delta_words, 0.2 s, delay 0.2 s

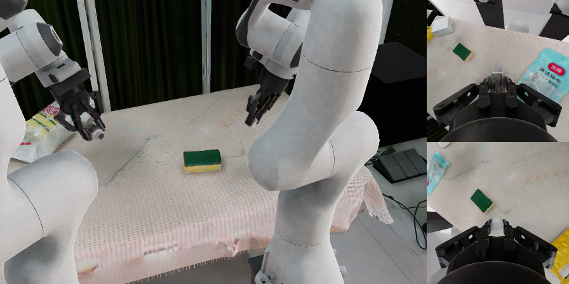R 118 694 1105, -36 93 -2, 61 25 75, 27. L -312 688 1029, 44 88 -18, -68 20 -70, 36. Camera 836, 0 57 82, 100 -1 0

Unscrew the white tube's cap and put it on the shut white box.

R right 56 down 14 near 20 tipright 9 close 26 L left 49 down 2 near 43 tipaway 2 cw 13 tipleft 6 close 35
